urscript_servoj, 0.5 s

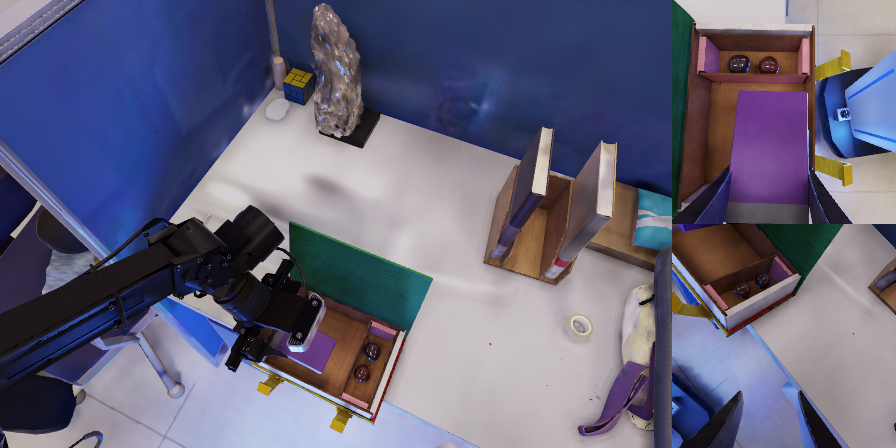R joints 28 33 27 -34 7 -18, 214 -201 115, 68 27 -68, 58 -76 28, 40. L joints -26 112 95 -60 26 69, 332 38 106, -9 -51 -86, -99 17 0, 53. Camera 166 -77 747, 50 13 -86, 24 -97 0
servoj([0.4943, 0.5824, 0.4631, -0.5870, 0.1235, -0.3088]) # right
rq_move(138) # right
servoj([-0.4481, 1.9569, 1.6573, -1.0447, 0.4525, 1.1963]) # left
rq_move(100) # left

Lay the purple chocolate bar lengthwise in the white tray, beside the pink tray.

servoj([0.4812, 0.7359, 0.5650, -0.7067, 0.1278, 0.0539]) # right
rq_move(137) # left
